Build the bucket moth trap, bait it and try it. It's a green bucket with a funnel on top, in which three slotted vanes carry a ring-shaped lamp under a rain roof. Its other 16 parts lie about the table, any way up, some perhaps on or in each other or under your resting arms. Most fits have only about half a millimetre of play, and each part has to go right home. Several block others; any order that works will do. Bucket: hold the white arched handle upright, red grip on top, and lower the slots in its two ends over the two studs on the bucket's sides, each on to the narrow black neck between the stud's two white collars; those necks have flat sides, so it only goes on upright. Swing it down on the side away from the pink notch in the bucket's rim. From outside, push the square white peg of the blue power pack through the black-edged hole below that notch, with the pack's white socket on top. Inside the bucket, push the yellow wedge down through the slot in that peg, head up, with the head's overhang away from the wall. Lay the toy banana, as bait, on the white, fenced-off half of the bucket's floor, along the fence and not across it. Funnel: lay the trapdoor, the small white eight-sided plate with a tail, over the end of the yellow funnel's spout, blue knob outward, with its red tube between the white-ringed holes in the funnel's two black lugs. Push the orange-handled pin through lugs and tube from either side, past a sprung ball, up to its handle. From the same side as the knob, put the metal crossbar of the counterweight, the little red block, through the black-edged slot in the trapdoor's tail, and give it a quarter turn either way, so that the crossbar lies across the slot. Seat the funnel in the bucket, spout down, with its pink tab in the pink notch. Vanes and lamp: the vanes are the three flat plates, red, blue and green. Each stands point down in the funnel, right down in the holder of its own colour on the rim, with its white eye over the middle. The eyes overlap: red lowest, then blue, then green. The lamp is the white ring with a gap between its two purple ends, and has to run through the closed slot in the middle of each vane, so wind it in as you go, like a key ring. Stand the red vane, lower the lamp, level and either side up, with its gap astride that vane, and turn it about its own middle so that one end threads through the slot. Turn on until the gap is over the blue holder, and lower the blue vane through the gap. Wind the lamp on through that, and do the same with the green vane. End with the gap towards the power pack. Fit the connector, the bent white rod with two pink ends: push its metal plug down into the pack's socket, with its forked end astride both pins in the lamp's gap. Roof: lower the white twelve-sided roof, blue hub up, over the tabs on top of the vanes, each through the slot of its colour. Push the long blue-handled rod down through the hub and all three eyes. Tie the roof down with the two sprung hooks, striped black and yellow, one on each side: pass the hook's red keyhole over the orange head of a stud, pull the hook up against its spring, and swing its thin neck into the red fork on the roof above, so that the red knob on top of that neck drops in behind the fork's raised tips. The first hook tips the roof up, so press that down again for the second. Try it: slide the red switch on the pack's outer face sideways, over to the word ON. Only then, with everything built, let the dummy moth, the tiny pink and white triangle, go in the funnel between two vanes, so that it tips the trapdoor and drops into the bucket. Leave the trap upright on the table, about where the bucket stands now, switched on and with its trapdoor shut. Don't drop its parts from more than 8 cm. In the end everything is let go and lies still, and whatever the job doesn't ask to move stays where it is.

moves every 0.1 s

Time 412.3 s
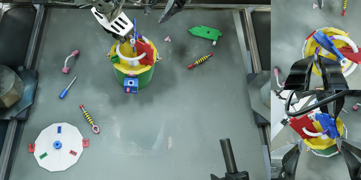C564 R512649381440541431440534572063 L489664373531595509435514575009

L501491500506501508491
L502494500505501507491
L503495500504501505491
L503495500504500504491
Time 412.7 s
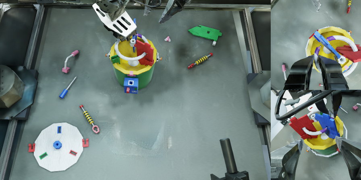C564 R512649381440541431440534572063 L488662373522597515435503576009

L503497500502500503491
L503498500
L502500499501495500491
L501501496501490499491
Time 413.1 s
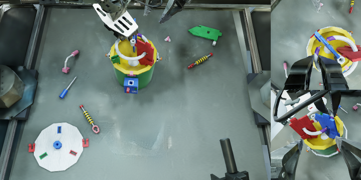C564 R512649381440541431440534572063 L488661373518597517432500573009

L500500497500489499491
L499500497500492499491
L499501498500494500491
L499500497501495500491
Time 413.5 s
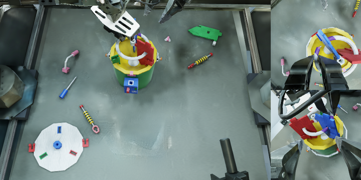C564 R512649381440541431440534572063 L487661372517597519425500566009

L500500497501497500491
L501500497500498500491
L501500498
L501501499
